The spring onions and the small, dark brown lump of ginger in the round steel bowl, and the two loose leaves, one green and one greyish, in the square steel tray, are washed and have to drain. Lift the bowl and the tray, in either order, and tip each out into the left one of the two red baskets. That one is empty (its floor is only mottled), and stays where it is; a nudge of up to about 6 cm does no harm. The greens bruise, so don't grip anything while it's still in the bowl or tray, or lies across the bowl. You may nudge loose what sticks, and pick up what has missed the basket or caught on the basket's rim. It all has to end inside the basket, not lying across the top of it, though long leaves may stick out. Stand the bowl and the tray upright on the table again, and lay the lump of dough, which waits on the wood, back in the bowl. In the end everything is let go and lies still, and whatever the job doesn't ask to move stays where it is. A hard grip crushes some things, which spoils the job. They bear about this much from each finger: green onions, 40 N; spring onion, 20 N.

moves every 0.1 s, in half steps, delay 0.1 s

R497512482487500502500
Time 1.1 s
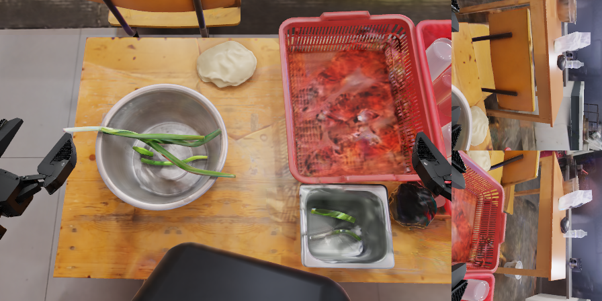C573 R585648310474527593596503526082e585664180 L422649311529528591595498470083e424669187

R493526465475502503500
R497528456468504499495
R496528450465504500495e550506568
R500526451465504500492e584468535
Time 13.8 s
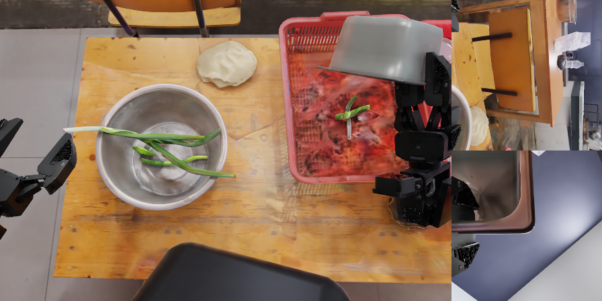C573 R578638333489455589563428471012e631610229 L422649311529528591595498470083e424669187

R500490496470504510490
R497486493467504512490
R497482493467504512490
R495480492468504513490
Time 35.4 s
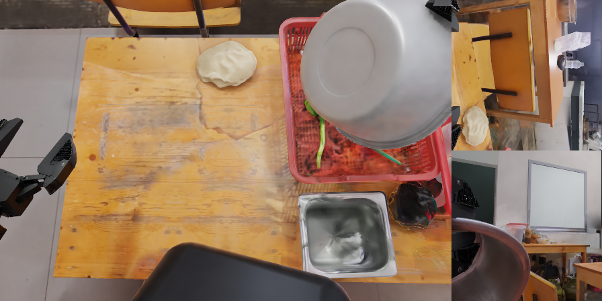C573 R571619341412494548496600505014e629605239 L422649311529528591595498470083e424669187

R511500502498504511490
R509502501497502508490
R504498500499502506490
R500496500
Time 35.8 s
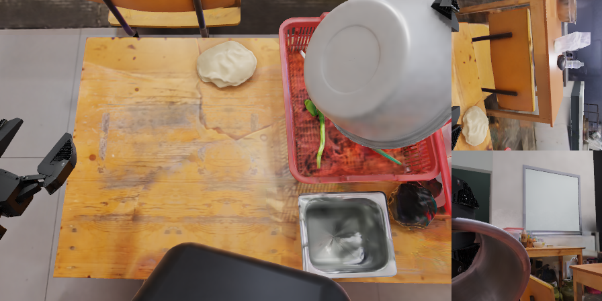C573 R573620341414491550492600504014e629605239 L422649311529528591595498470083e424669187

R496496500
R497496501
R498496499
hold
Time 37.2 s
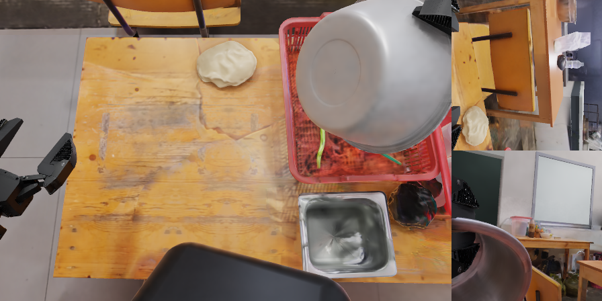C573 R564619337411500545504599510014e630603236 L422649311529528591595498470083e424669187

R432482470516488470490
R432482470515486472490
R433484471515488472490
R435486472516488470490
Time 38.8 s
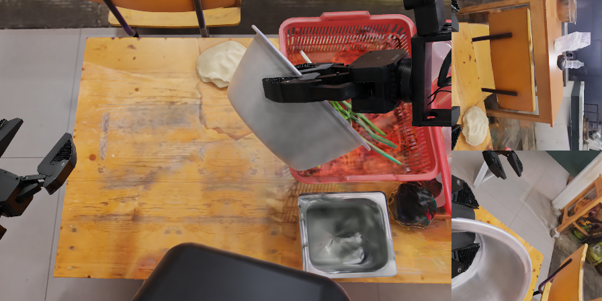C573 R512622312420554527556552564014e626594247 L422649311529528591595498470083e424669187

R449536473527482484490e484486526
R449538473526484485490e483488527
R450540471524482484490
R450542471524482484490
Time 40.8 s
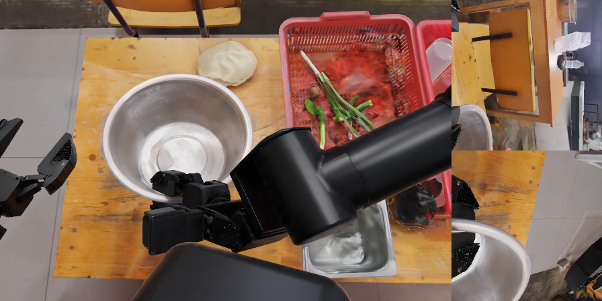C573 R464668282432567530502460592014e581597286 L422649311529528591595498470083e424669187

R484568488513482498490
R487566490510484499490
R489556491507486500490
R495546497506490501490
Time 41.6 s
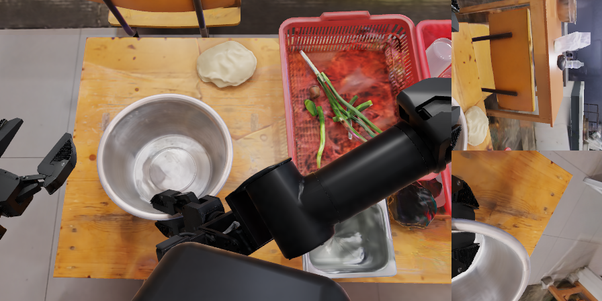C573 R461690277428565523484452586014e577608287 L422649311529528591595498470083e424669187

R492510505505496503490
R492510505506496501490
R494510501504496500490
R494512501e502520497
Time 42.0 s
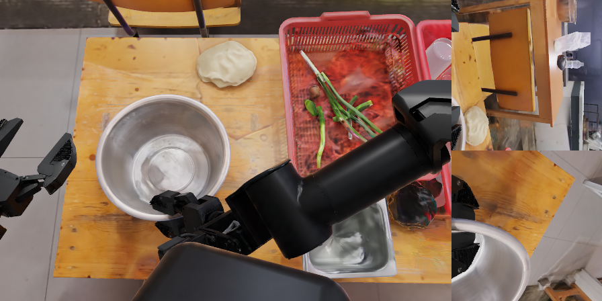C573 R460692277427564522482450585014e576609287 L422649311529528591595498470083e424669187

R496512500503498502490e504522498
R497512501
R498506503
R500502504
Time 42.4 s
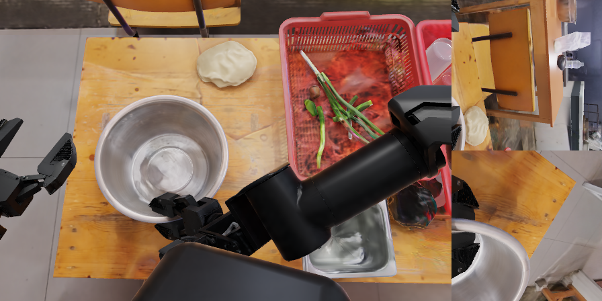C573 R460694276426564521481449584014e576612287 L422649311529528591595498470083e424669187

R500502504
R498502503
R498502503
R500500504
R500500504
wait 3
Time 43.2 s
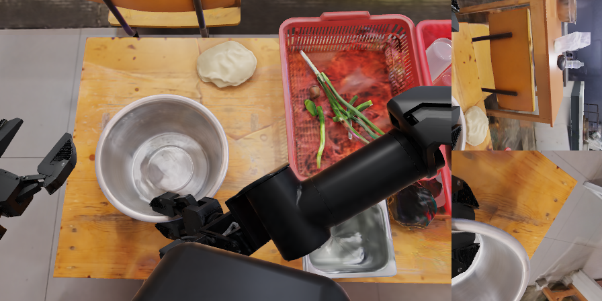C573 R460694277426564522481449584014e576612287 L422649311529528591595498470083e424669187

hold
R500498500500498500532 L507504507498504503500
R500498500500498500532 L517506515495506504500
R517484496500500500529 L532514532492512509500
R534470490500500500514 L545516544490518513500e417482554
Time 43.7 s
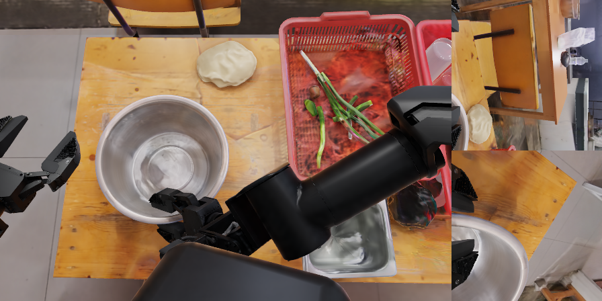C573 R460694277426563522481449584037e577611286 L425650313531531590594500467083e419668191

R546460486500498500506 L550518548488520516500e409476571
R553456483 L552520546486520515500
R561458486 L553520547487520513500
R563462489 L554520550489520514500
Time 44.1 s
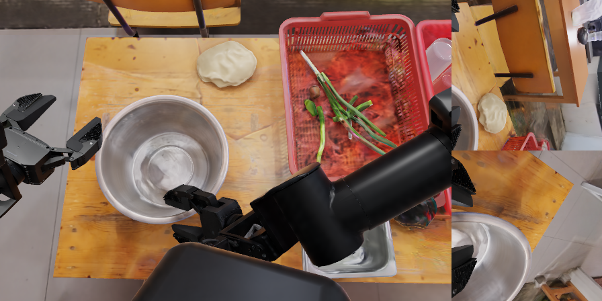C573 R469686275426563522481449584046e587605283 L434655322539543581589506455083e404664205

R561462493 L553520547489520514500e444460590
R563468497500496500500 L553522544489520514500e451456587
R566472503500494500500 L550526545489518514500
R569476507 L553528544487518513500
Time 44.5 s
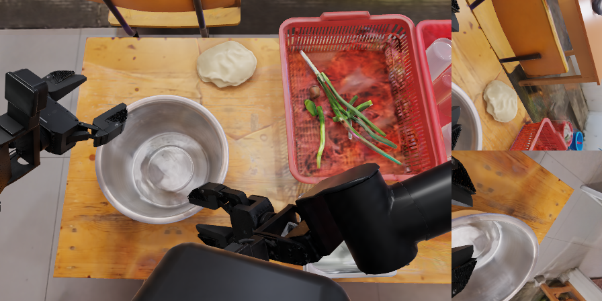C573 R482679275425563520479448583047e603597274 L445660332545554572581510442083e394658223

R569476507500496500500 L551530543490516513500
R569478507 L549530542490516513500
R568482512498498499500 L550532540490516513500e491456575
R566480510498496499500 L550532540491514511500e496456571
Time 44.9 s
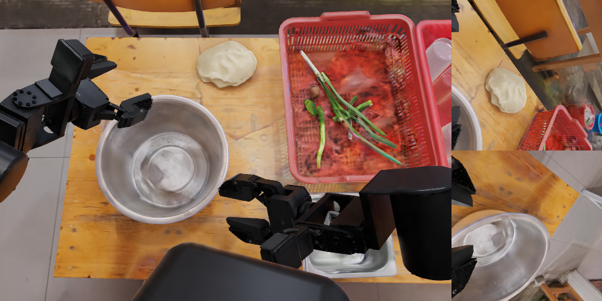C573 R496674277425563518477448582047e620594255 L455667340547563561573511432083e393651239

R567478513 L549534539491514511500
R568478516500498500500 L550536538491514511500
R565478517 L550536538494514510500
R566478519500498500500 L551538536494512510500
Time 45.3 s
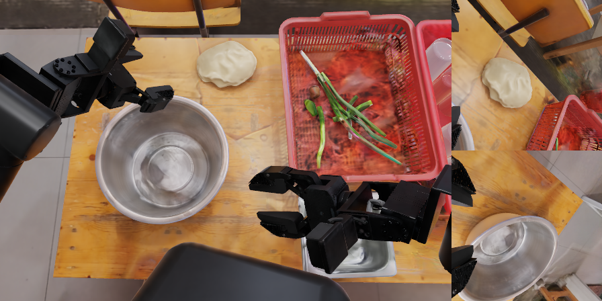C573 R510670279424564516474449582047e631600232 L465674348548571552565512425083e395644253

R565476517500496500500 L549540535492512509500
R552480515 L552538534492512509500
R537486516 L549538535494512510500
R530488509502498501500 L550538533493512507500
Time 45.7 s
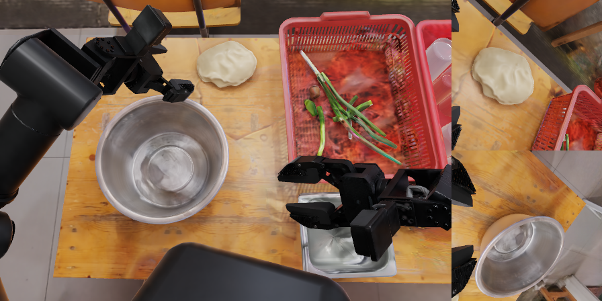C573 R522666282424564514472449581047e633609215 L475683355547577544558511419083e402641264

R518492504 L546538533493510507500
R508498503 L539534529495510509500
L533526523496508507500
L525520520497506505500
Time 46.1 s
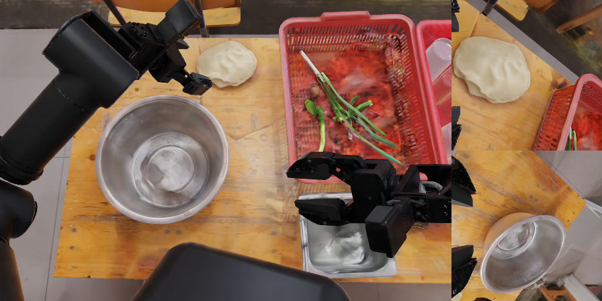C573 R525665283424563514472448581047e633611212 L484691361546581537551510415083e411638272

L520516517498506503500
L512508512
L509506508498502503500
L512506507
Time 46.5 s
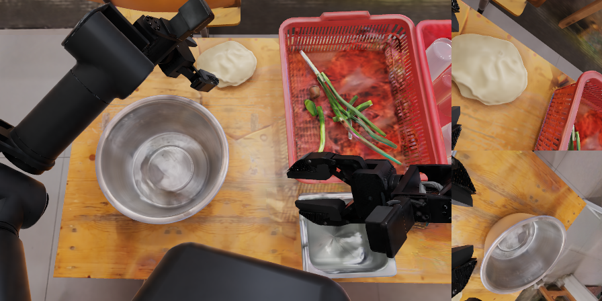C573 R525665283424563514472448581047e633612212 L487694364545583534548510413083e416637276

L514506508499502502500
L509508508
L507506507499502502500
L509506505
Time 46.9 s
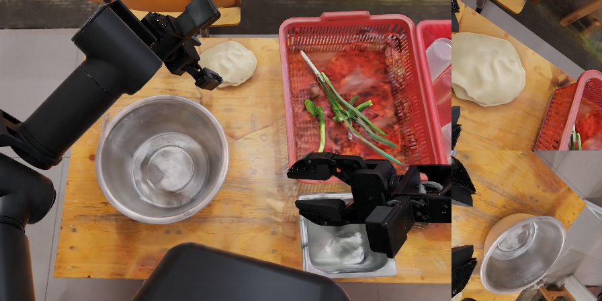C573 R525665283424563514472448581047e633612212 L489695365544584532547509412083e419636278

L509504508499504502500
L507504504
L502500504
hold
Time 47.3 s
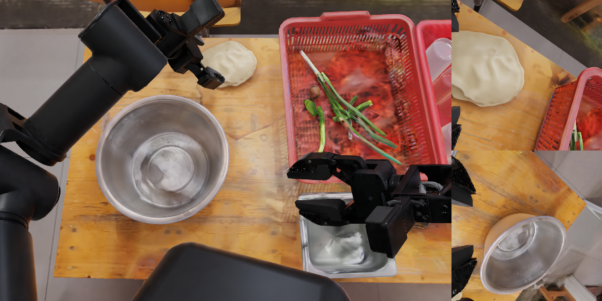C573 R525665282424563514472448581047e633612212 L490697366544584531545509411083e421635279

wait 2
L502502504500504500500
L504506505500506500500
L503510507500506500500
L506510506500508500500
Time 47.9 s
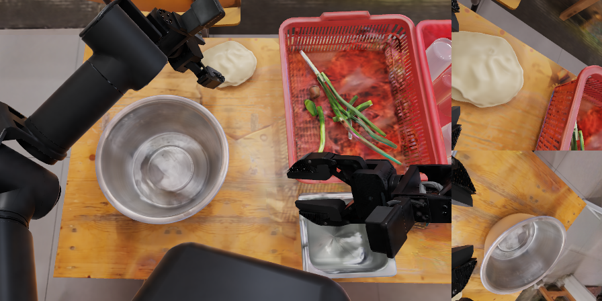C573 R525665282424563514472448581047e633612212 L491697367545584530543509410083e421634279

L504510505500508500500
L504510505502508501500
L503510507502508501500
L502506504
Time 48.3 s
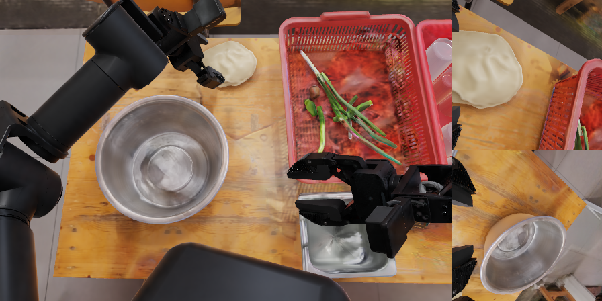C573 R525665282424563514472448581047e633612212 L492699368547584527537509408083e422634280

L502506504
L505508503
L505510503500502500500
L505512503
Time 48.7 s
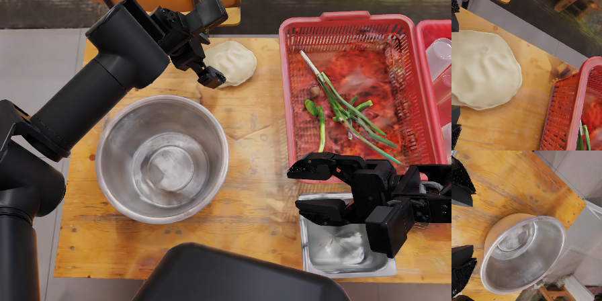C573 R525665282424563514472448581047e633612212 L493701368547584527536510407083e424634281

L505512503
L506510501499502502500
L506512501
L507510504500502500500
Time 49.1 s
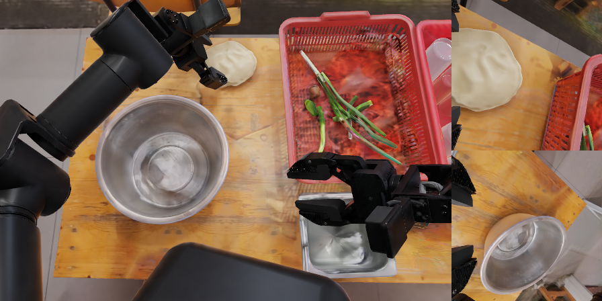C573 R525665282424563514472448581047e633612212 L494703369547585526535509407083e426634281

L505510503
L502512504500502500500
L505512503
L506512501
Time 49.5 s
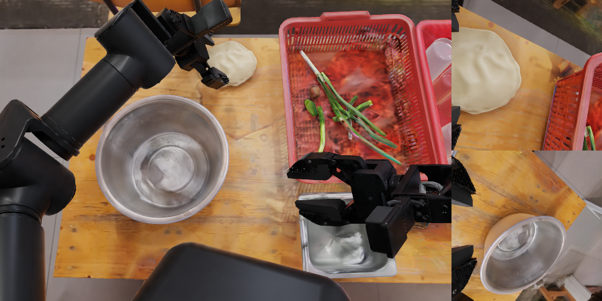C573 R525665282424563514472448581047e633612212 L495705370547584526534510406083e427634281

L506512501500502500500
L505512503
L506514501498502499500
L506512501
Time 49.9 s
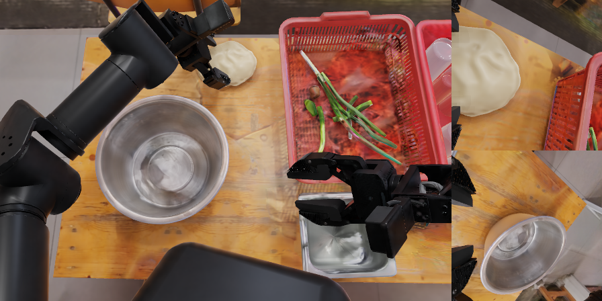C573 R525665282424563514472448581047e633612212 L496707371548584525533510406083e429635282

L503512502
L503510502500502500500
L506510501
L504510500
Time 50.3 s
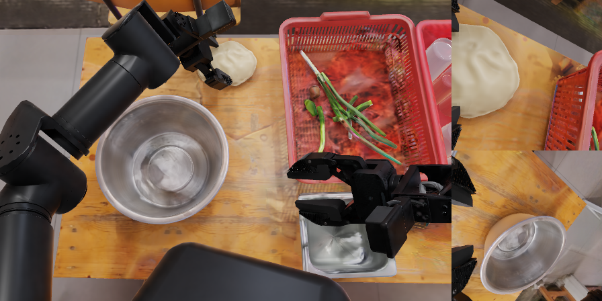C573 R525665282424563514472448581047e633612212 L497709371548584524531509406083e432635282

L506510501
L506512501
L506514501
L506514501
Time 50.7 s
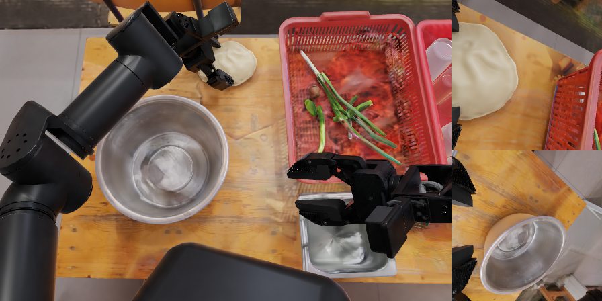C573 R525665282424563514472448581047e633612212 L498710372549584524531509405083e434635282

L504514500
L506514501
L503512502
L501506498
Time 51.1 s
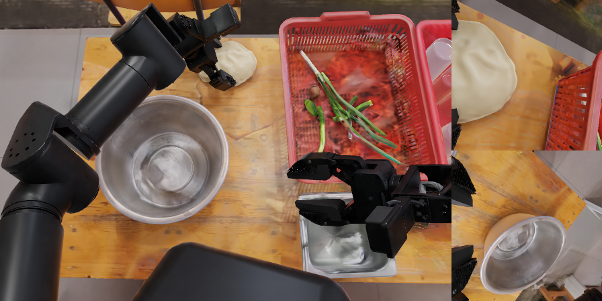C573 R525665282424563514472448581047e633612212 L499713372549584524531509405083e436635283

hold
hold
L496504500
L496504500
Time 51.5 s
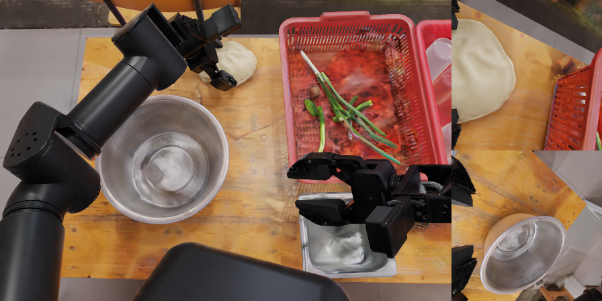C573 R525665283424563514472448581047e633612212 L500713372549584524531509405083e436636283

L498504499
hold
hold
hold
L500500500499500502460
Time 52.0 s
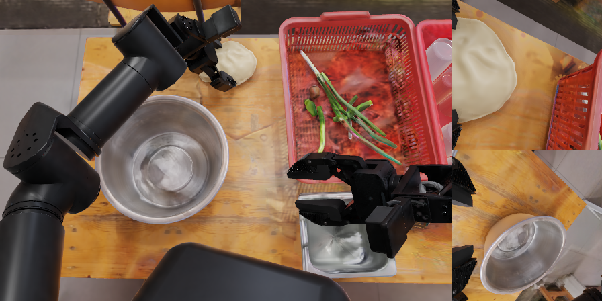C573 R525665283424563514472448581047e633612212 L499713372549584524531509405083e436636283

L500500500499500502460
L503500499500500500460
L504500500500500500460
L504500500500500500460
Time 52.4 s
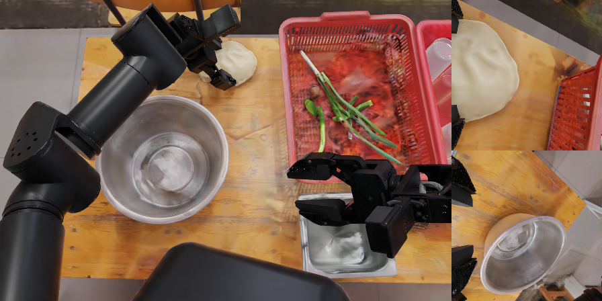C573 R525665283424563514472448581047e633612212 L499713372548585524531509405074e437635283

L504500500502500501460
L504500500
L504502500
L503502499
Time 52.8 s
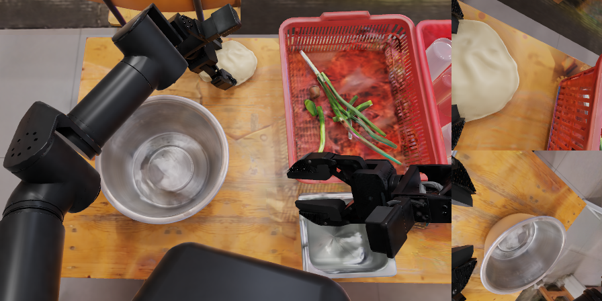C573 R525665283424563514472448581047e633612212 L499713372548585524532509406073e436635283

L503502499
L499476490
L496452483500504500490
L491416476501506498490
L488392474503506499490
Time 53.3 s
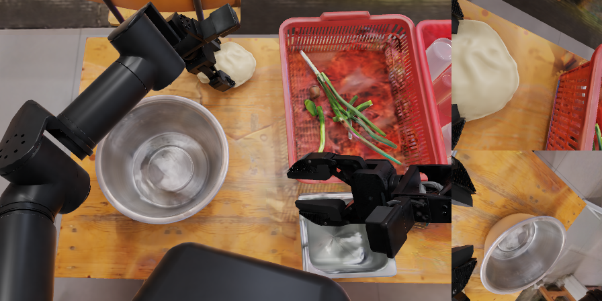C573 R525665283424563514472448581047e633612212 L497708369547585523531508405073e431634282

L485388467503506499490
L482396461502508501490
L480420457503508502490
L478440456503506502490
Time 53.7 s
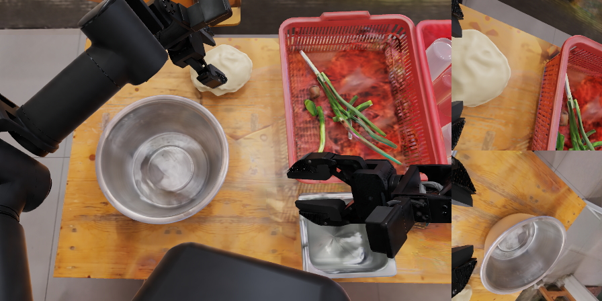C573 R525665283424563514472448581047e633612212 L493689361547586521526509404066e418629281

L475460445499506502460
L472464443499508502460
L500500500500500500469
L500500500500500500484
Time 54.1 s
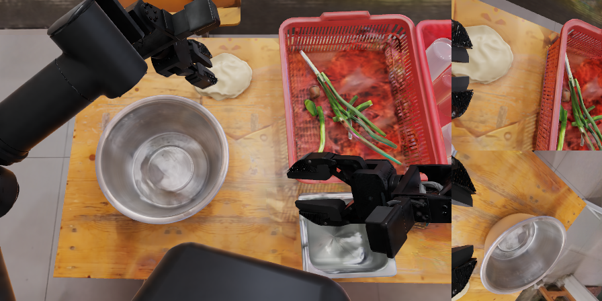C573 R525665283424563514472448581047e633612212 L489682352547586519523509403009e409627277

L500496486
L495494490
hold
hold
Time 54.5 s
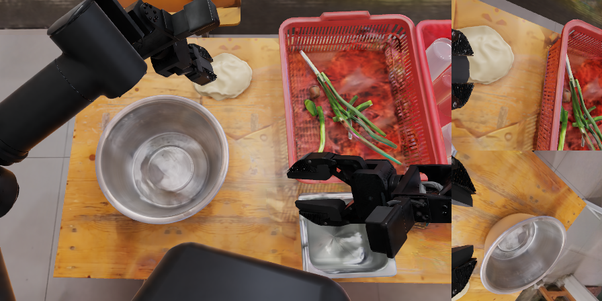C573 R525665283424563514472448581047e633612212 L488682351547586519523509403000e410627278

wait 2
L502510508498500503516
L502520515496500507516
L505526522496500510534
L506528525496500510526
L505530522495500511538
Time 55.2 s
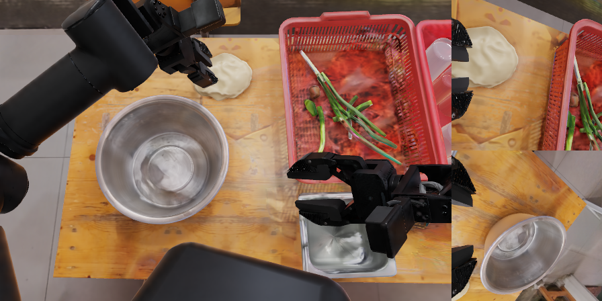C573 R525665283424563514472448581047e633612212 L489686354542589517523507403025e414626280

L504526521496500510528
L504516517499500506518
L500512514499500506524
L503512511497500505520
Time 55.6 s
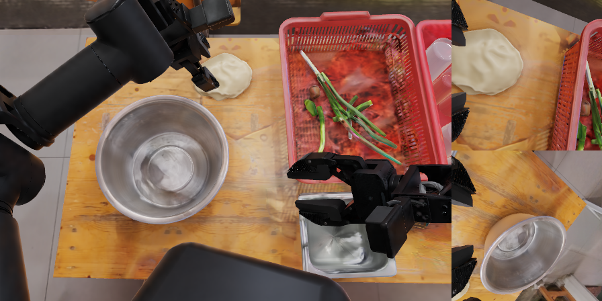C573 R525665283424563514472448581047e633612212 L489691357537592514523506403058e420625283

L504510512498500503514
L503508511500500504506
L502506508
L503506507499500502508
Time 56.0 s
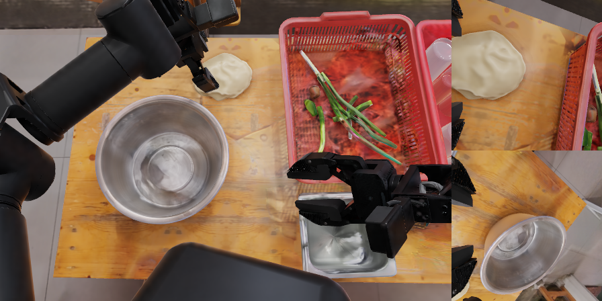C573 R525665283424563514472448581047e633612212 L489694359534593513523505403075e424624285

L502508508498500503508
L502506508500500504506
L504500505
L502498504
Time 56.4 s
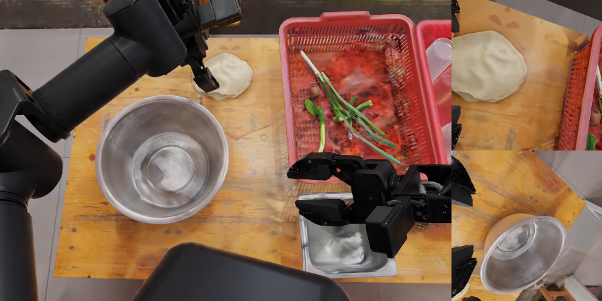C573 R525665283424563514472448581047e633612212 L489695360532594512523505403082e427624285

L501498503
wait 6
L507518504500496500500
L514538508501492498500
L520556505498494499500
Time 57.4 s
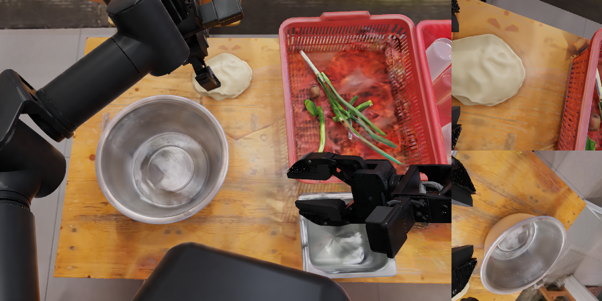C573 R525665283424563514472448581047e633612212 L490697362532594514525506403083e429625286

L518558504498496499500
L517550503
L512542500498498499500
L511532502
